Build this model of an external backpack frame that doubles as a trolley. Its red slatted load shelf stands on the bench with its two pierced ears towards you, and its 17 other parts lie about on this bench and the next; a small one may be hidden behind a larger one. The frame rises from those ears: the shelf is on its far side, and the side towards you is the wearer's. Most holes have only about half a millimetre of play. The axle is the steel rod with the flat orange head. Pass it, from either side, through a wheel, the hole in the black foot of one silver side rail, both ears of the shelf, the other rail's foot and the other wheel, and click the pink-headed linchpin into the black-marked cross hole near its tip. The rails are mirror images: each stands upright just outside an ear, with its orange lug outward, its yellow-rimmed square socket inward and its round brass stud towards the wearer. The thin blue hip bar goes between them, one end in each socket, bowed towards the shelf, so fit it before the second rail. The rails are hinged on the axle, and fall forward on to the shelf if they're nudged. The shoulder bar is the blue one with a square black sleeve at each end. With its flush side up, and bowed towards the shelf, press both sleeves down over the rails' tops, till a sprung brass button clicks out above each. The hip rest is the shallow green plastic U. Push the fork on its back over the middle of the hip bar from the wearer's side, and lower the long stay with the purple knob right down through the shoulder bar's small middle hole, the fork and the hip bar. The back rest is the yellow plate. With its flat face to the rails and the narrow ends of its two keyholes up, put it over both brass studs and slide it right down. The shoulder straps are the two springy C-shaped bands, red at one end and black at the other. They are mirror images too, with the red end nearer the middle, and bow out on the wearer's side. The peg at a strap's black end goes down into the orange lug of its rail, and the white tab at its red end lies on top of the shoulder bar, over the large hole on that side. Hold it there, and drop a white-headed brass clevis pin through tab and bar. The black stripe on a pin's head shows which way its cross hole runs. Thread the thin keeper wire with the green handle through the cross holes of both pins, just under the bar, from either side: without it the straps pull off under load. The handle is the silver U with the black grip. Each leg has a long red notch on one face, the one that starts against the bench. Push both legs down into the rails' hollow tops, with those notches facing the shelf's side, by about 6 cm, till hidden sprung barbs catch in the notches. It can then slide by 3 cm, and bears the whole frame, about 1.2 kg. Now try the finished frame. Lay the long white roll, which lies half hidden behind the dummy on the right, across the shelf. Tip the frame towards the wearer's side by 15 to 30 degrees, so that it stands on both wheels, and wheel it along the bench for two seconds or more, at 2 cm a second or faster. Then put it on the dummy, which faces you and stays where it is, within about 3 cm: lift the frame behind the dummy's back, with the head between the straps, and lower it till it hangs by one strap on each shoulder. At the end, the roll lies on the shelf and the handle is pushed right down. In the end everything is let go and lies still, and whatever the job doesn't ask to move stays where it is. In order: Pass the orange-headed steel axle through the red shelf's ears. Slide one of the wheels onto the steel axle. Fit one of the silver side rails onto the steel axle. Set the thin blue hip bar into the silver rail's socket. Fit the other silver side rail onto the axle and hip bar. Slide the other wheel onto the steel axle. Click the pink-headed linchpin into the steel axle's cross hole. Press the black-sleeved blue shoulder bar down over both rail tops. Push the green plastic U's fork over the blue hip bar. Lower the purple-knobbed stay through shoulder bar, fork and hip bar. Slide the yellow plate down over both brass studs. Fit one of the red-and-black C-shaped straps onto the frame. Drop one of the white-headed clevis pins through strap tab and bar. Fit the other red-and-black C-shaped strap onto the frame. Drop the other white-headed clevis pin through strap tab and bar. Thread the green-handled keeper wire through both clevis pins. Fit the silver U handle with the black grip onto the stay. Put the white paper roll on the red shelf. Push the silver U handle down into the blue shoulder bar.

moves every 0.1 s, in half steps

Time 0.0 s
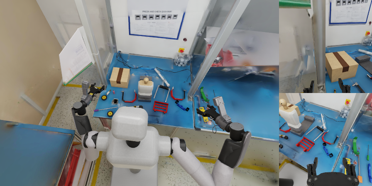C558 R601724363474559576594498534071e598733252 L419756427531527591595498468071e420780300

R511510501
R521522502497502501500
R543546505495506502469
R558562506493508501469e492468477
R574580506491512504479e495464479
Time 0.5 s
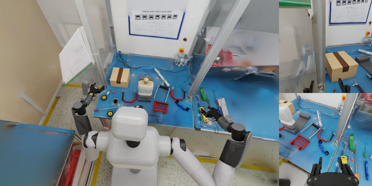C558 R610733365477560576595498531042e597731250 L419756427531527591595498468071e420780300

R585598503486512504495
R588602502487512502500
R585598503490512501500
R583598502490512501500
R583598502490512501500
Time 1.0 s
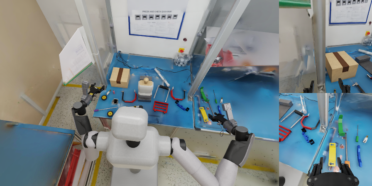C558 R632758365484567573598501521040e599728251 L419756427531527591595498468071e420780300

R581598501491510500500
R581598501491512500500
R573588499492512498500
R564578498492510498500e518512530
R546556500494506499500e514512524
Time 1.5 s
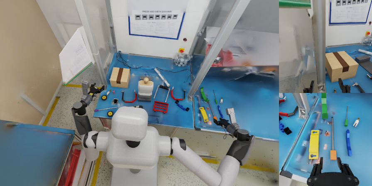C558 R650779365492572569599500512040e604729258 L419756427531527591595498468071e420780300

R530534503
R515516501
R507506499
hold
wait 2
R500510509
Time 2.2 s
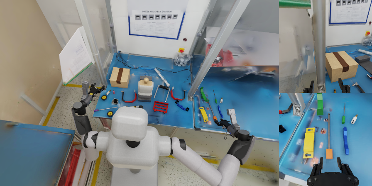C558 R653783365492572568599500511040e606729260 L419756427531527591595498468071e420780300

R498518517
R497524523
R496526528
R496524525
R497522523
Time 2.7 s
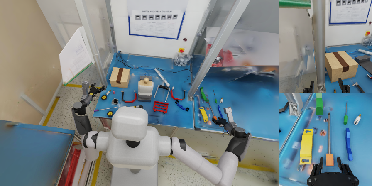C558 R653789371492573568599500511040e607730263 L419756427531527591595498468071e420780300

R498518517
R498514512
R499506506
R500502504
R501500503500502500461
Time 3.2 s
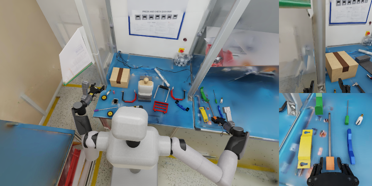C558 R652791373492573568599500511040e608731265 L419756427531527591595498468071e420780300

R500500500500502500461
R498500499502500501474
R497500501502500501479
R499500502500500500479
R500500500499500502479
hold
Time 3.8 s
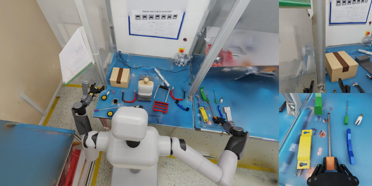C558 R653791373493573568599500511022e608731265 L419756427531527591595498468071e420780300

hold
hold
hold
R497488501
R497478501
R499454502
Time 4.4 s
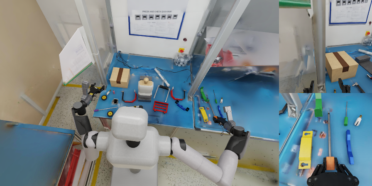C558 R652788373492573568599501510022e608730265 L419756427531527591595498468071e420780300

R500440500
R497424501509496496490
R494416499514492496490
R496426495515492497490
R497438496514494496490
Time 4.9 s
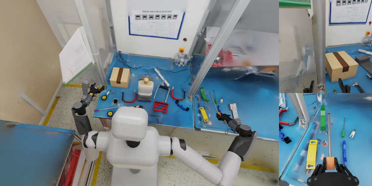C558 R651770373490567574599499515022e607729262 L419756427531527591595498468071e420780300

R473460495507486495490
R448470495503476495490
R422476497500464496490
R410474499500456496490
R403482516503454499490
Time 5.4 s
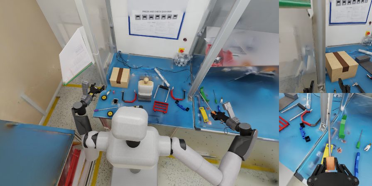C558 R634763372471565570590495542022e607727262 L419756427531527591595498468071e420780300

R400490530504452500490
R402514547507454504490e531470544
R406528561510456507490e536466560
R427544551503464506490
R438542548502470505490
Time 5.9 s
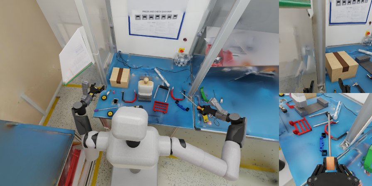C558 R611767384443559558569495573022e614721274 L419756427531527591595498468071e420780300

R458530536503480504490
R472522526501486503490
R489510512
R497502505
hold
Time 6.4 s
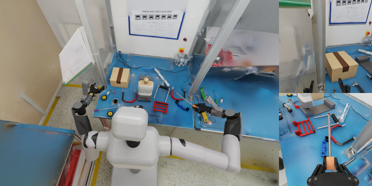C558 R606771388437557553562496578022e617718282 L419756427531527591595498468071e420780300

hold
R496500503e499500502
R486504504502496501490e502500508
R469510506501490503490e504498518
R456514510500484504490e506496531
R448516513500482504490e507492538
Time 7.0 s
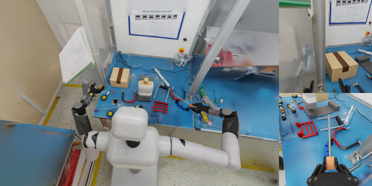C558 R601773390433556549557497582022e617718284 L419756427531527591595498468071e420780300

R441516512498480504490e508486543
R442518507498478504490e507482547
R446518503497476501490e506476549
R455518499496478498490e503470549
R464518492495478497490e502466547
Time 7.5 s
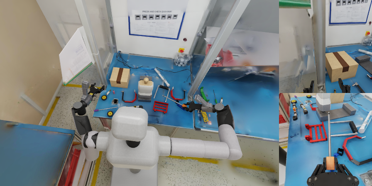C558 R587777391423555533539499592022e619711297 L419756427531527591595498468071e420780300

R477518483493480496490e499458545
R494508485497484494490e496448541
R511498488499488488490e494442533
R525496484499490486490e491444525
R535492482498494487490e490446519
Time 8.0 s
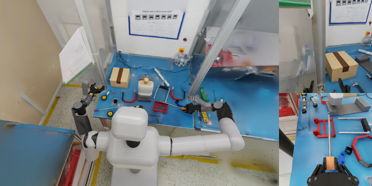C558 R587779386424561522528500596022e618700305 L419756427531527591595498468071e420780300

R540490481498496487490e490448515
R543490480498498487490e488452509
R544488483499500488490e488458505
R540488485501500489490e490466501
R530488487500500491490e492474498
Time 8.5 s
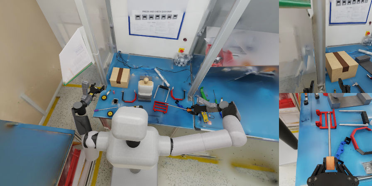C558 R597777382430568521527498596022e615690307 L419756427531527591595498468071e420780300

R517492493e496484500
R505496498e498494499
hold
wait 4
R504496488
R508492477498498499490
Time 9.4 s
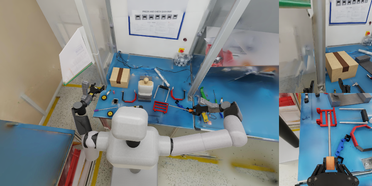C558 R599776381431569521528498596022e615688307 L419756427531527591595498468071e420780300

R512482461496494498490
R517476452497492496490
R515478460497494496490e496484473
R511482472e500494475
R501490489
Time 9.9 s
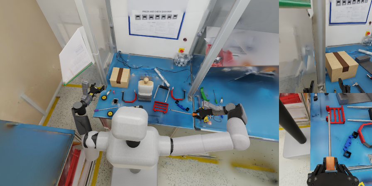C558 R603772370432572516523501597022e614684302 L419756427531527591595498468071e420780300

R499496497
R497498501
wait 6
L505500503502504505500
L508500507503506511500
L515500510505510521500
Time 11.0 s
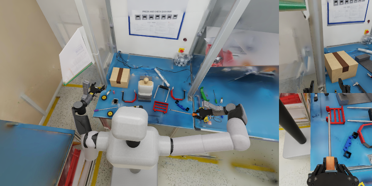C558 R603772370432571516523500597022e614684301 L421755428533527591594504465071e417780301

L522500514506516526500
L520502513505514521500
L512502511503510515500
L506500506502504508500
hold
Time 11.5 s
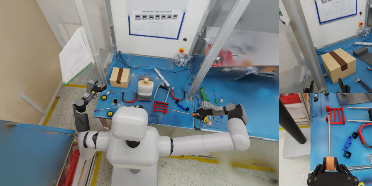C558 R603772370432571516523500597022e614684301 L424755430536528589589518458071e411778302

hold
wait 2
L508496507503506506500e493498508
L527486521512516525500e480492528
L547478539518530546500e463484551
L558482545520538561500e454476568
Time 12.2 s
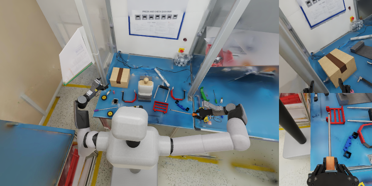C558 R603772370432571516523500597022e614684301 L429753434541529587579537450071e408776307

L548494542518538564500e452470567
L534508530513534559500e459470555
L515510519507522542500e473478538
L504504509500508516500e488490518
hold
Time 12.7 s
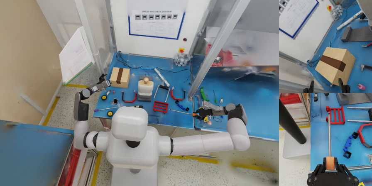C558 R603772370432571516523500597022e614684301 L436754440547539579543568441071e399770319

hold
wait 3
L505500507502504508492
L511498513505510516492
L521494528507520533494
L526492539509526546500
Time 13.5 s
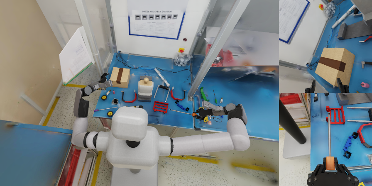C558 R603772370432571516523500597022e614684301 L440754444547545576525576440063e396766324

L526486544509526546500e457434572
L524486545507524542500e465432570
L504490518504526548500
L490494490500528550500
L478512465503526549500
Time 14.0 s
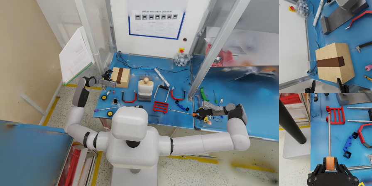C558 R603772370432571516523500597022e614684301 L442753448544560567482579441063e388752337

L476532448507526547500e438440464
L476552435506532549500e432434449
L469562431505536555500
L472560435505536555500
L475558437504536552500
